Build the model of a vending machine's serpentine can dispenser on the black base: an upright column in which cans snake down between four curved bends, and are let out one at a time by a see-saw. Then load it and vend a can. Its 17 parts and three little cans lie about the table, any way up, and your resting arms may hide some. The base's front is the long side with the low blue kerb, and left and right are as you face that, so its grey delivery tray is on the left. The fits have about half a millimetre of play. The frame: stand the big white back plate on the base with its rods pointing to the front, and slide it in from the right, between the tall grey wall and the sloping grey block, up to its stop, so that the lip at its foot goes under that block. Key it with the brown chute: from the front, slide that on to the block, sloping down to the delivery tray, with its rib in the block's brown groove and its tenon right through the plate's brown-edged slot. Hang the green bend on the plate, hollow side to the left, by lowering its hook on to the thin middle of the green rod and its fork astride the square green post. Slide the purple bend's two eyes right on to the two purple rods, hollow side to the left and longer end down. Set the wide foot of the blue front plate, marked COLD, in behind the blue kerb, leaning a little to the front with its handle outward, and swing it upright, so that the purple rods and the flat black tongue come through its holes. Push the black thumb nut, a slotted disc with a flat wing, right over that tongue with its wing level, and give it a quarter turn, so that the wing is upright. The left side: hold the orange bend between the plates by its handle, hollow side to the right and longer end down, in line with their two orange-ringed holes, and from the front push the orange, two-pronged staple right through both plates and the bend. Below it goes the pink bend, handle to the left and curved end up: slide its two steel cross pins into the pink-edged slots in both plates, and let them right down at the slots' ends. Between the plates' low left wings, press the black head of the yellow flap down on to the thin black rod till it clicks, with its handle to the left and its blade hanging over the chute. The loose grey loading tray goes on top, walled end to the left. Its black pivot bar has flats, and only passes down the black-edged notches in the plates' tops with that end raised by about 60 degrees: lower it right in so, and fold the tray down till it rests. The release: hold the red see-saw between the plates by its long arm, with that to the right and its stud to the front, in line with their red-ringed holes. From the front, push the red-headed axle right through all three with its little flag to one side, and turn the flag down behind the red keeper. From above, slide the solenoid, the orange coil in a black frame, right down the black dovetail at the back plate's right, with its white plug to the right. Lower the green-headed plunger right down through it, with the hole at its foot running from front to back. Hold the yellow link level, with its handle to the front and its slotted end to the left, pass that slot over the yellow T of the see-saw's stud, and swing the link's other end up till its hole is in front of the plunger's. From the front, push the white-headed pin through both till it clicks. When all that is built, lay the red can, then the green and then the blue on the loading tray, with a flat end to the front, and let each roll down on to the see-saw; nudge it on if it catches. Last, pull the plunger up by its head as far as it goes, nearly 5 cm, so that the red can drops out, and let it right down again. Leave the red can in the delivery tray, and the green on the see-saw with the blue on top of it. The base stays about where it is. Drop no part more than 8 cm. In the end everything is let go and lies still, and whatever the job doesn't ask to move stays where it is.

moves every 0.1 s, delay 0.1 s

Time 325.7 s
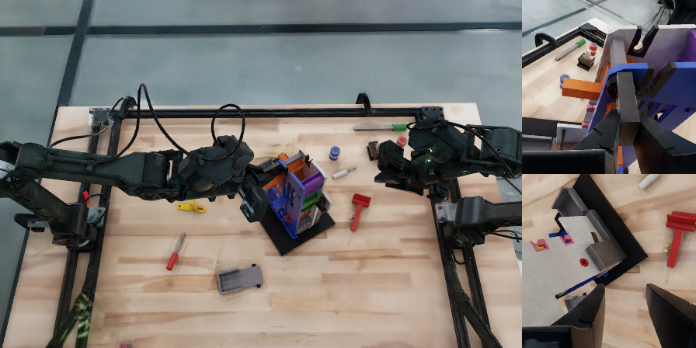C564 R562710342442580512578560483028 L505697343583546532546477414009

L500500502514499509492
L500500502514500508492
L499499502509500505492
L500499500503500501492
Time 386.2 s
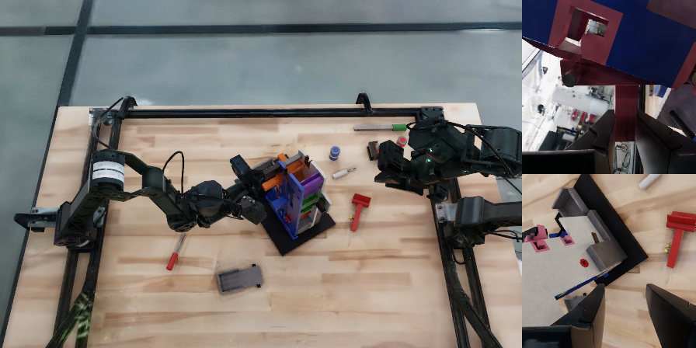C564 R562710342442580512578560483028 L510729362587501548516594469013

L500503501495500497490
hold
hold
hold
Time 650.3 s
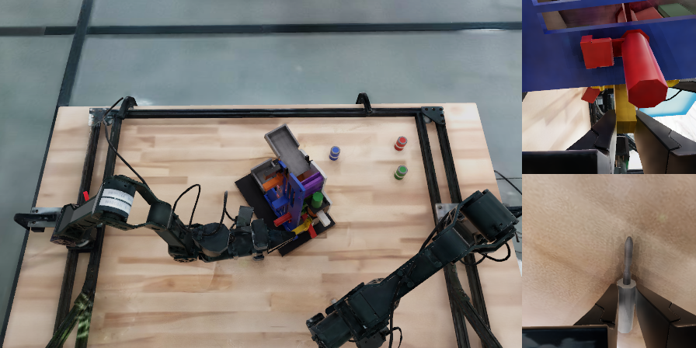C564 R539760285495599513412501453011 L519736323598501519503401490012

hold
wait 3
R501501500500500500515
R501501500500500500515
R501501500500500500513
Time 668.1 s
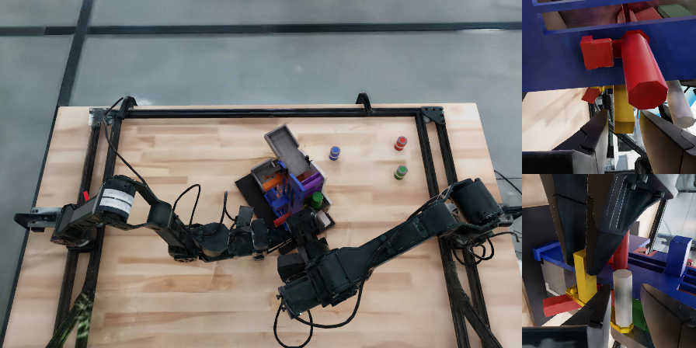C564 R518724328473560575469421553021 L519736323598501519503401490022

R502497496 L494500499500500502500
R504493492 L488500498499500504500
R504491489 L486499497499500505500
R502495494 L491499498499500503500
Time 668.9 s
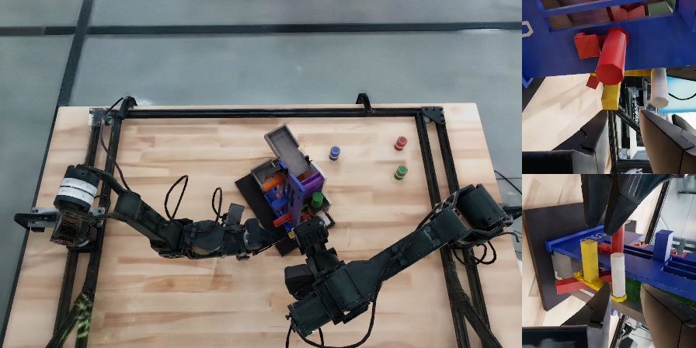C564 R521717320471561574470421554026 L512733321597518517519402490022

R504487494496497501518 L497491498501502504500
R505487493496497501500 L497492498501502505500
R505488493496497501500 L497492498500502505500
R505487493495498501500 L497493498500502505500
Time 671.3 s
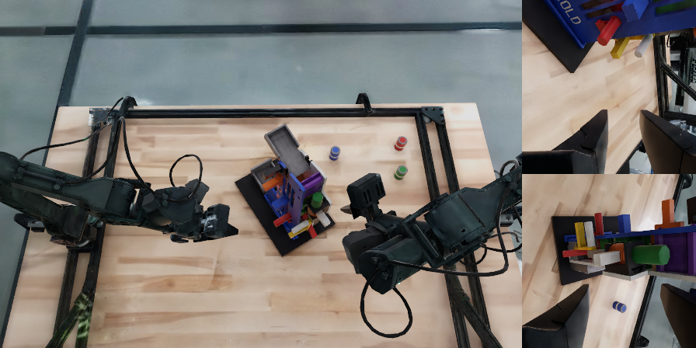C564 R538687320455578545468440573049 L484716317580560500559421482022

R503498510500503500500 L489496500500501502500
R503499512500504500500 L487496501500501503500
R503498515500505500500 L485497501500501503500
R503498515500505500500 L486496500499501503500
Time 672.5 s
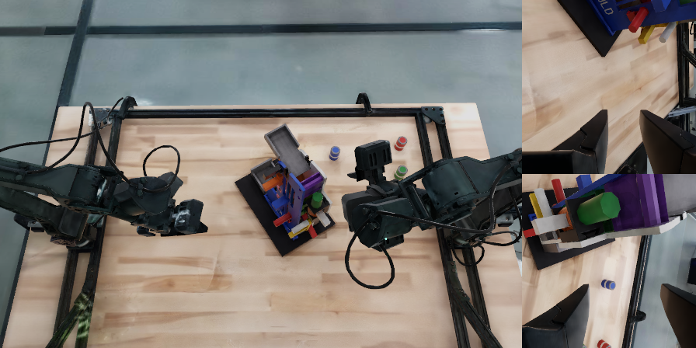C564 R541686335464577552482439577049 L468712318572569496567429480022

R504499515501506500500 L485497500499501503500
R504499514501505501500 L485497501499500503500
R503499514501505501500 L485497501500501503500
R502499510500504500500 L489498501
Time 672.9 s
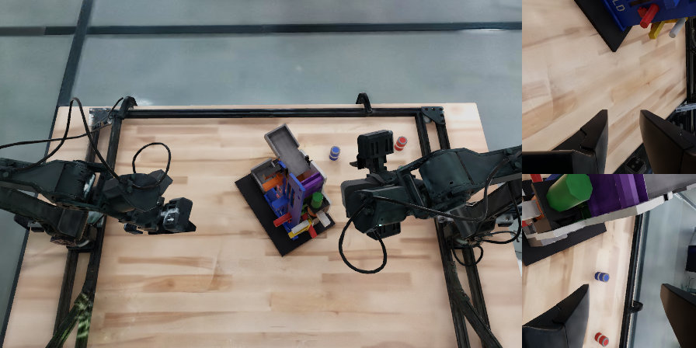C564 R543685341467576556488438578049 L462711318569572495570432480022

R503499511500504500500 L490499500500501502500
R504499513501505500500 L489499500
R505500515502506500500 L487499500499501502500
R504499515501506500500 L487498501499501502500
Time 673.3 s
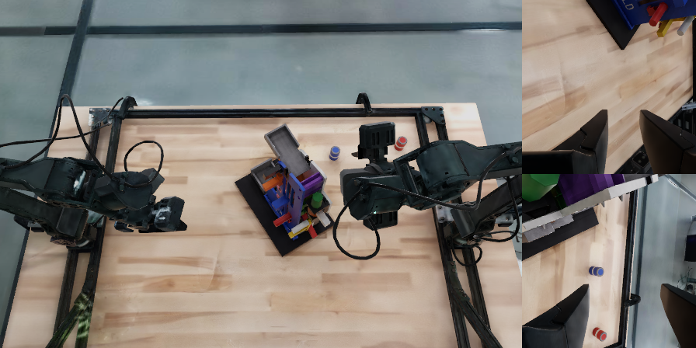C564 R544685346471576559493437578049 L458711318567574494572433479022

R504500515501506500500 L487498501499501503500
R504499515501506500500 L487498501
R504500514501505500500 L487498500500501502500
R505500514501505500500 L489499500
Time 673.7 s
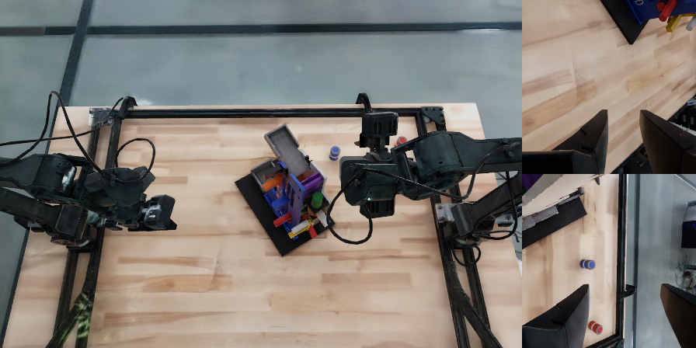C564 R546685352476575562500436577049 L452710318564576492574436479022

R505501514501505499500 L492499501500500502500
R505501514501506499500 L493500501
R505501514501505499500 L492500500500500501500
R505501514502505499500 L492499500500501501500
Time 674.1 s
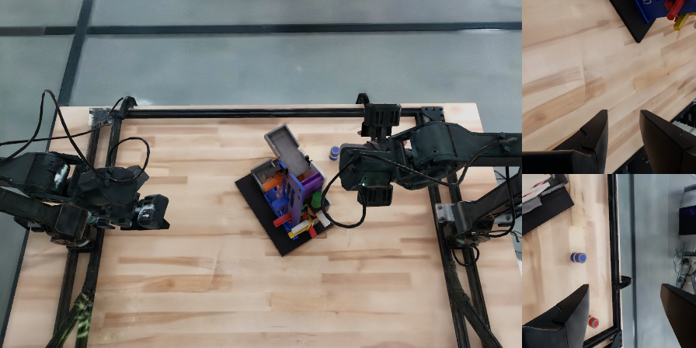C564 R548685357481574564505435576049 L449710319563578492575437479022

R505501514502505498500 L492500500500501502500
R505501513501505499500 L493499501
R503501510500504499500 L495499500
R503502509501503498500 L497500500
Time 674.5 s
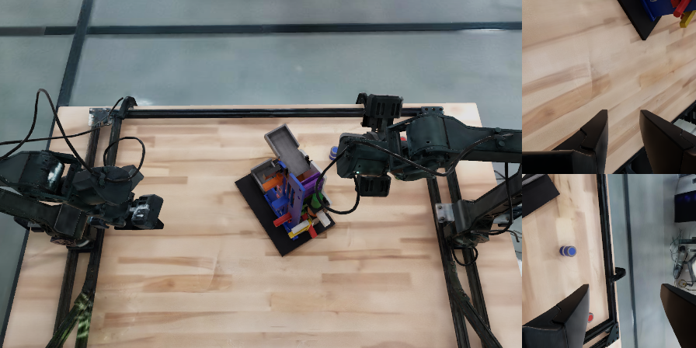C564 R550685363487573567510434574049 L446710319561579492576439478022

R502502509501502498500
R503503509500502498500
R503503508500502498500
R502503507500502498500
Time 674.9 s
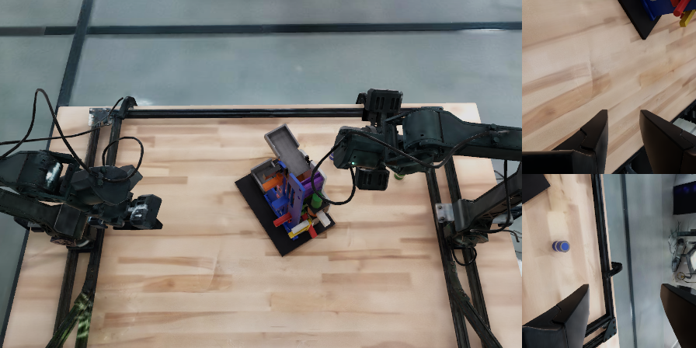C564 R551686366491573568511433574049 L446710319561579492576439478022

R502503506500502498500
R502502505500502498500
R502501505
R502502505501501498500
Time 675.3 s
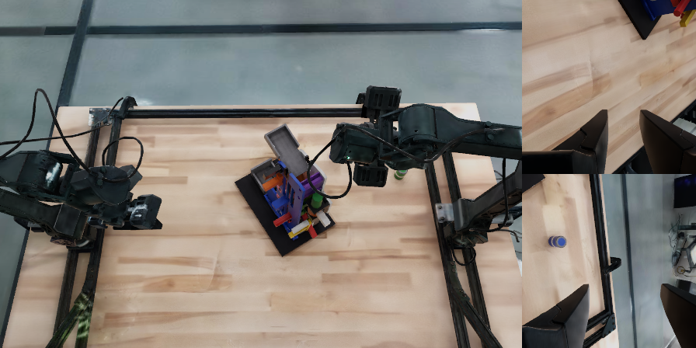C564 R552687368494573568511433574049 L446710319561579492576439478022

R502502505
R501502504500501499500
R502502504500502498500
R502502504
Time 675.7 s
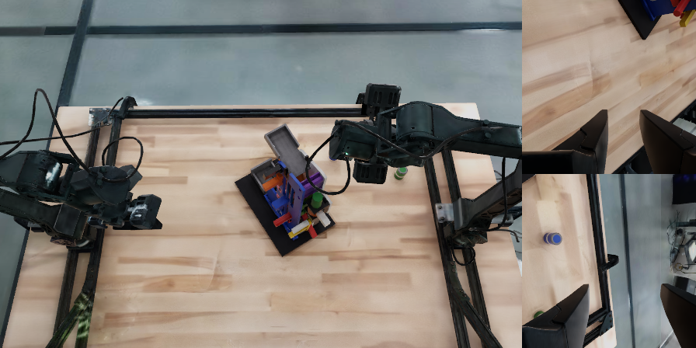C564 R552688370497573568511432573049 L446710319561579492576439478022

R501501505
R502501505500501499500
R502501504500502498500
R502502504
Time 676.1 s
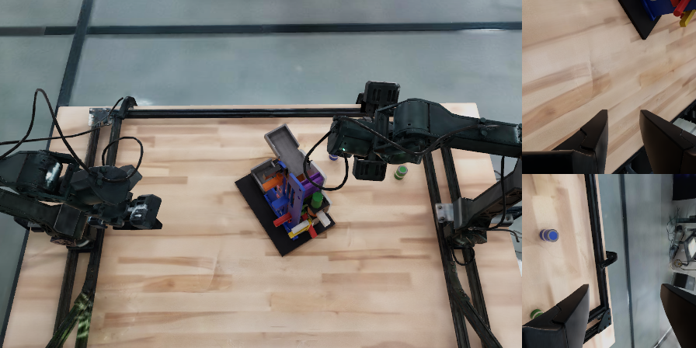C564 R553689372499573568510432573049 L446710319561579492576439478022

R501502504
R500501502
hold
hold
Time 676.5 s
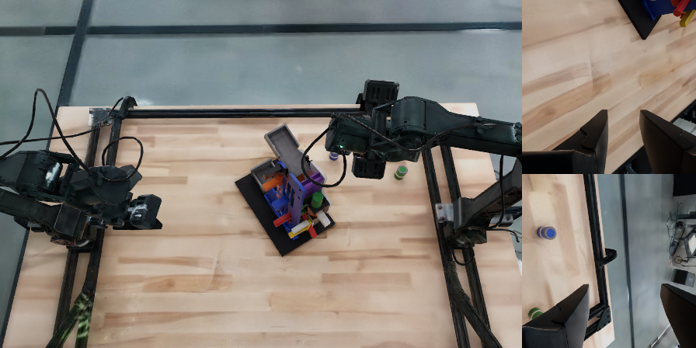C564 R553689373501573568511432573049 L446710319561579492576439478022

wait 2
R501506504500500496500
R503525515497501487500
R510550529492502474500
R520571539486502465500
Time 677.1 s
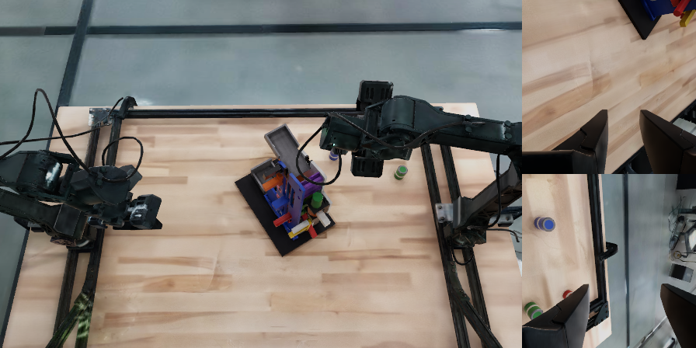C564 R554695377510574566504433574049 L446710319561579492576439478022

R535584541479502461500
R550589537473503461500
R560584526469504465500
R561573514469504473500
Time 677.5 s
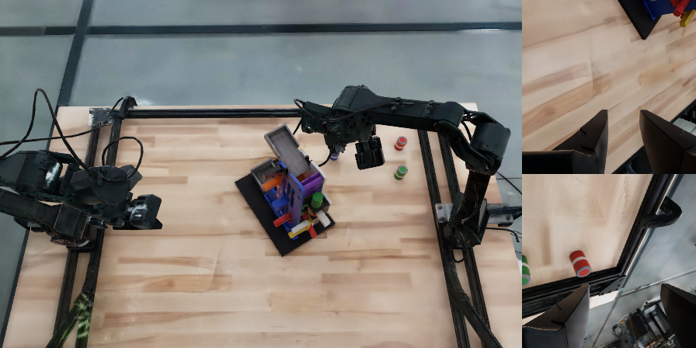C564 R569728393552575541479464591049 L446710319561579492576439478022

R551556504473503481500
R533534499482502489500
R514513499493501495500
R503502500
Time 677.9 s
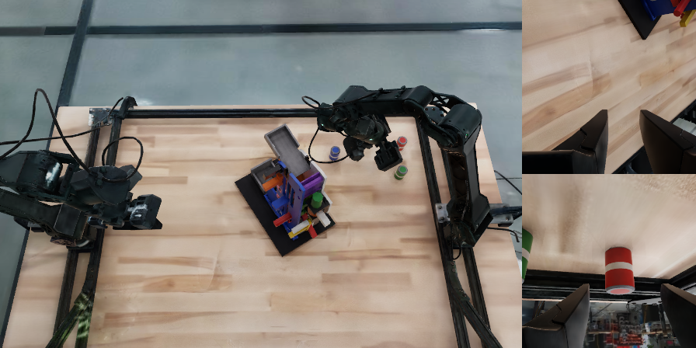C564 R586748395570569516478500598049 L446710319561579492576439478022

hold
hold
hold
R507508501
R512513503500501500500
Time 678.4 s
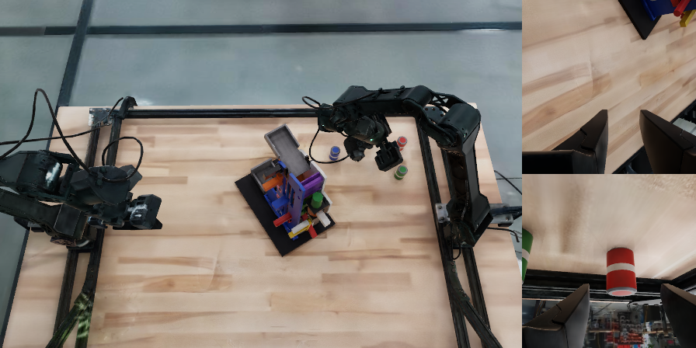C564 R587749395571569515478500598049 L446710319561579492576439478022

R513512503
R509510503500501500500
R508509502
R507507502
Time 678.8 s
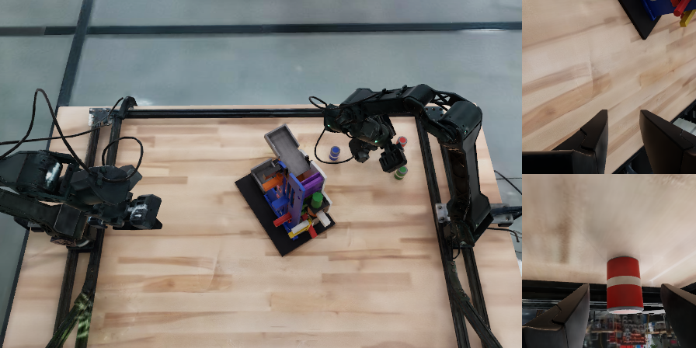C564 R591753396571569515480500598049 L446710319561579492576439478022

R506505502501501500500
R503503501
R503503501
R503504500
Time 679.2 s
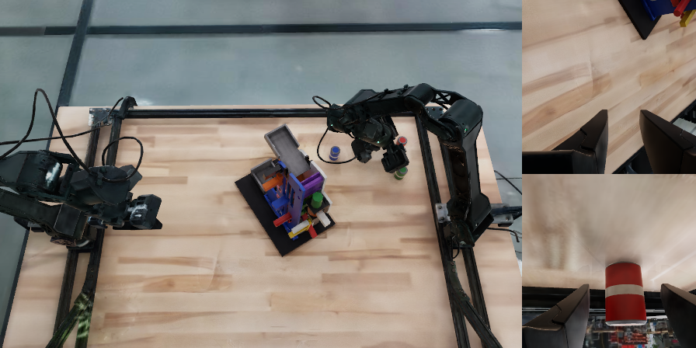C564 R593755397571569515480500598049 L446710319561579492576439478022

R504504501
R504504501
R504504501
R502502500500501499460
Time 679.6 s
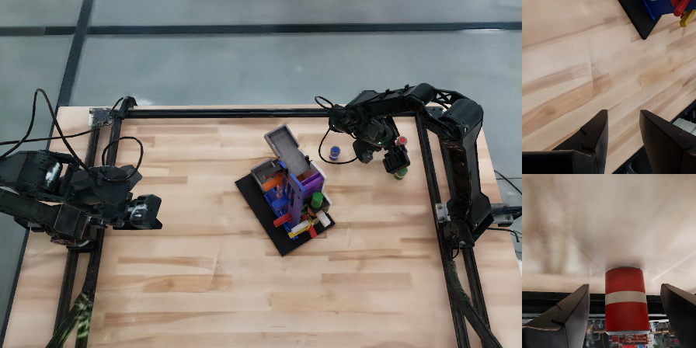C564 R595757397571569514481499598049 L446710319561579492576439478022

R501500500500501499460
R500500500499500500463
R500500500500500500475
R500500500500500500475
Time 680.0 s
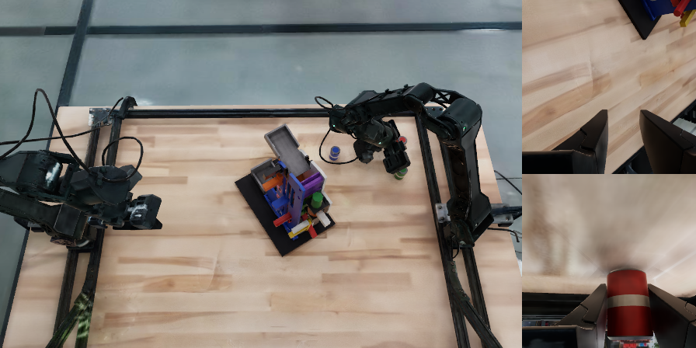C564 R595757397572568514481500598025 L446710319561579492576439478022

R500500500500500500475
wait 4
R500492500
R500484500
R493477500500500504490
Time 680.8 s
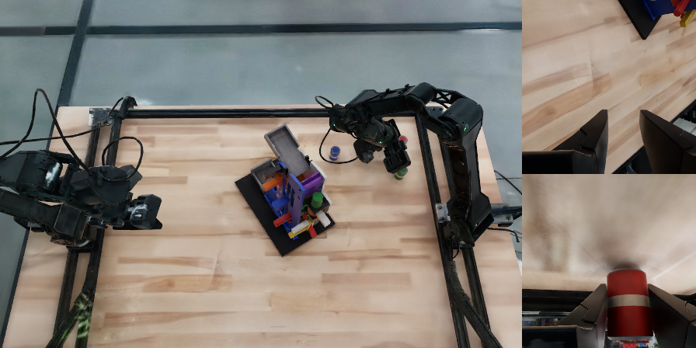C564 R595755397572568514481500598025 L446710319561579492576439478022

R486475500501501507490
R474479500501501513490
R467485500501501516490
R475492500501501512490
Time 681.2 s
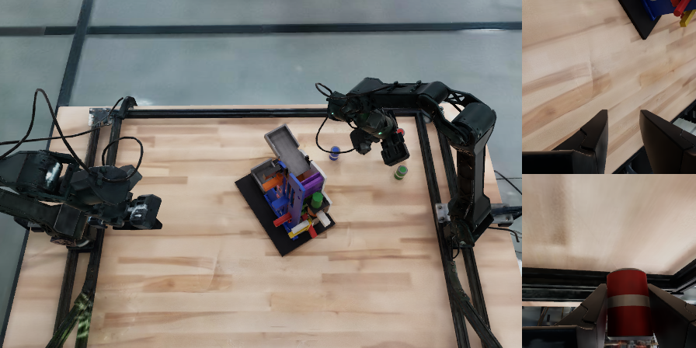C564 R588747397563576514482497598025 L446710319561579492576439478022

R475491499501500512490
R470488498500500515490
R473489499500500513490
R474488498500499512490
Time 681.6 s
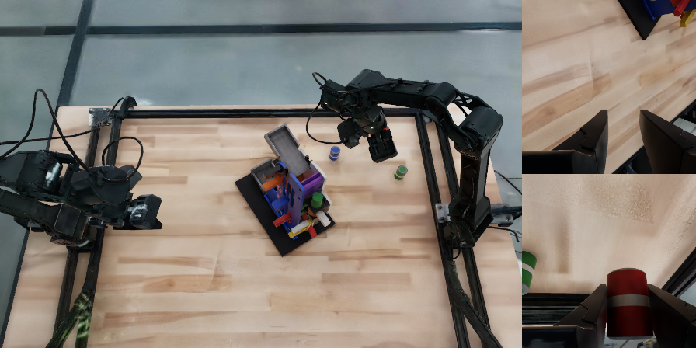C564 R577743397548587514484493598025 L446710319561579492576439478022

R471485497500499514490
R473486497500499513490
R471483495499498515490
R464477494500497518490
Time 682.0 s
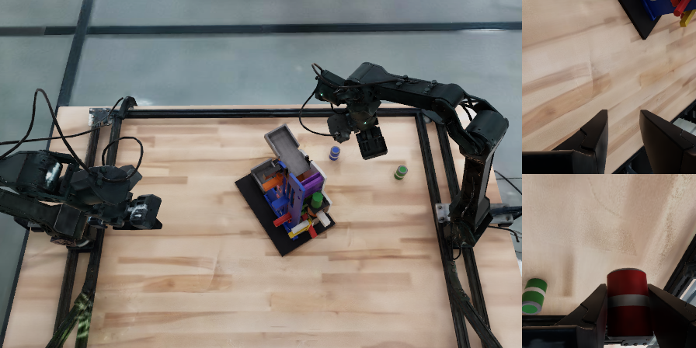C564 R567738396532594514484491598025 L446710319561579492576439478022

R459471489499496520490
R460470488498496520490
R463467486498495520490
R463465485498494520490
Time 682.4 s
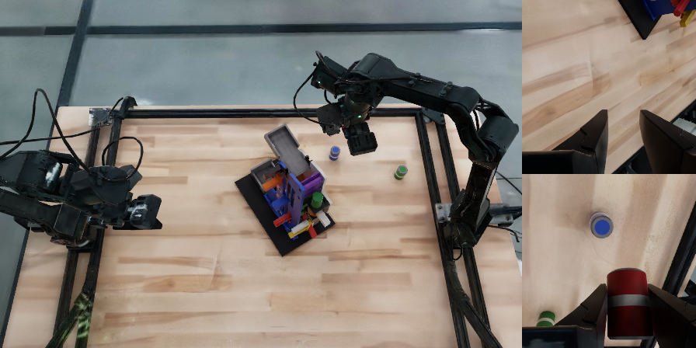C564 R552727392506599513482488598025 L446710319561579492576439478022

R466463482498493519490
R467463481497493518490
R470461479497492518490
R471460477497492518490
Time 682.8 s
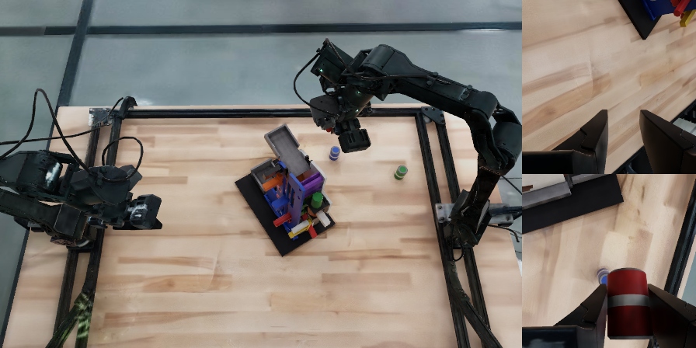C564 R538713385479597509477487596025 L446710319561579492576439478022

R474460474497492518490
R474459472497491518490
R476459470496490517490
R478459468496489516490
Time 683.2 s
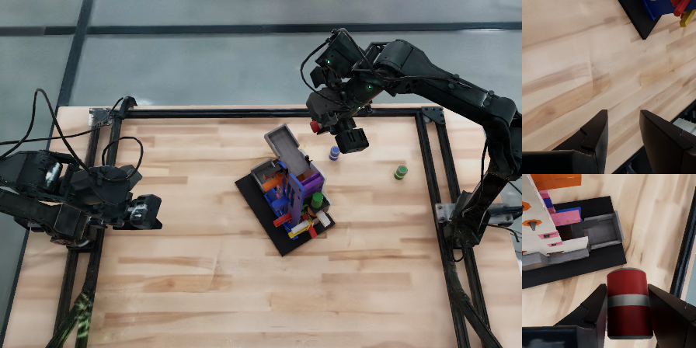C564 R527698375456590501470484594025 L446710319561579492576439478022

R481461466496488515490
R482462465496488515490
R483477471495490510490
R486492479496493505490
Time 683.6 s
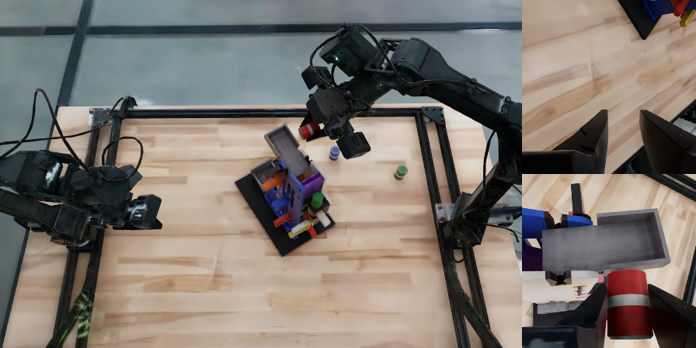C564 R518683362439578487459482589025 L446710319561579492576439478022

R489501485497495502490
R490500489498496502490
R493500491498497501490
R495500493499497501490
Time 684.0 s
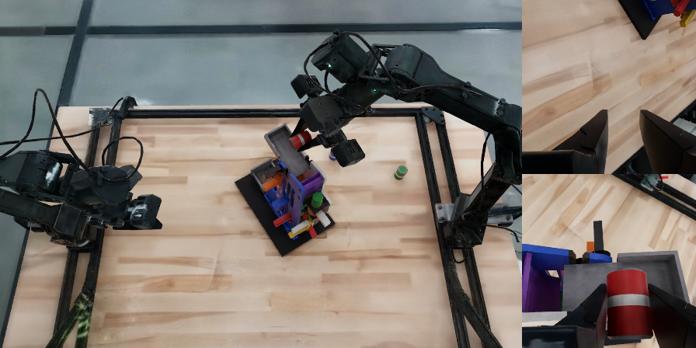C564 R514683356438576480453484587025 L446710319561579492576439478022

R495499493
R496500494499498501490
R496500495
R497500496499498500490
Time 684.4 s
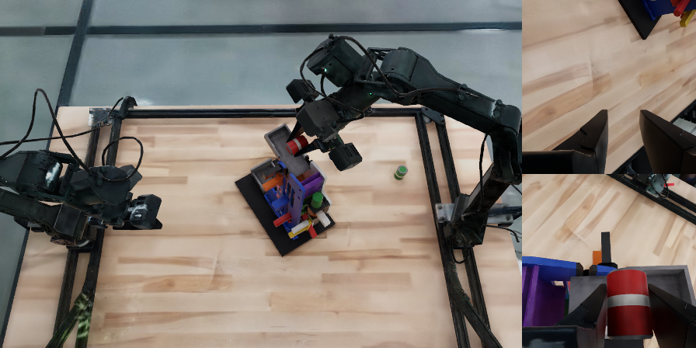C564 R512683353437575477451485586025 L446710319561579492576439478022

R497500495
R497499495499498501490
R497500496
hold
